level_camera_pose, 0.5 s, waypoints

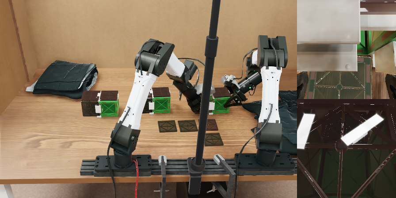R 339 819 1246, -75 66 -6, -9 -1 100, 78. L 247 842 1231, 64 77 6, 8 1 -100, 91. Camera 862, 0 54 84, 100 0 0
R585705562425566494491499600078 L562711558564577506508501400091

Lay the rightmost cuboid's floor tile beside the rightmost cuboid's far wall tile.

R585705561425565494490498599068 L560711559564576505508499400092
